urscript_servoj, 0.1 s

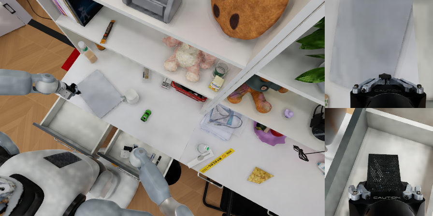R joints -31 27 -55 119 -8 -31 -48, 208 -144 -46, -8 25 -96, 94 33 1, 72. L joints 117 28 -43 -116 -27 26 27, 378 341 75, 21 0 -98, -97 9 -21, 0. Camera 317 -306 1167, 21 11 -97, 49 -87 0
servoj([-0.5337, 0.4768, -0.9617, 2.0796, -0.1419, -0.5382, -0.8308]) # right
rq_move(73) # right
servoj([2.0491, 0.4899, -0.7556, -2.0276, -0.4638, 0.4606, 0.4731]) # left
rq_move(255) # left

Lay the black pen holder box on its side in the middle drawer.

servoj([-0.5910, 0.4526, -0.9306, 2.0275, -0.0573, -0.4659, -0.7436]) # right
rq_move(177) # right
